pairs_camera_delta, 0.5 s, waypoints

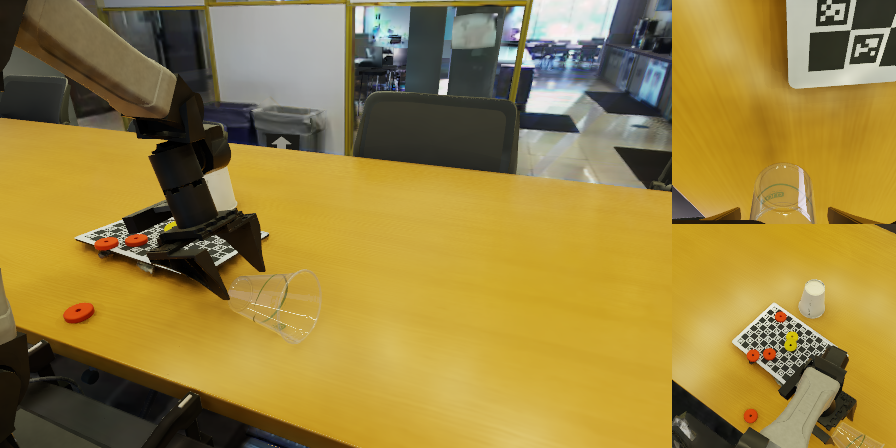R -131 75 566, 27 92 29, 48 -39 79, 74. Camera 377, 0 -89 -45

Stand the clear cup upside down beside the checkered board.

position x=+8 y=+26 z=+6 rotation rx=+0.2 ry=+0.5 rz=+0.0
